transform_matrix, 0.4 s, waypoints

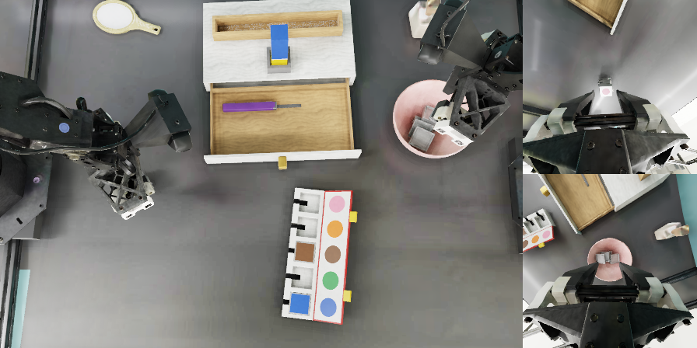R 117 -244 119, 14 27 -95, 89 -45 0, 44. L 5 226 65, 0 0 -100, -87 -50 0, 49. Camera -164 -9 804, 23 4 -97, 3 -100 -4
right matrix: 0.431 0.892 0.135 0.117 0.849 -0.452 0.273 -0.244 0.304 -0.003 -0.953 0.119; gripper: 0.044
left matrix: 0.501 -0.865 0.000 0.005 -0.865 -0.501 0.000 0.226 0.000 0.000 -1.000 0.065; gripper: 0.049

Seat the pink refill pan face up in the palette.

right matrix: 0.423 0.895 0.140 0.116 0.853 -0.446 0.273 -0.244 0.307 0.004 -0.952 0.119; gripper: 0.045
left matrix: 0.503 -0.864 0.000 0.004 -0.864 -0.503 0.004 0.228 -0.004 -0.002 -1.000 0.056; gripper: 0.050
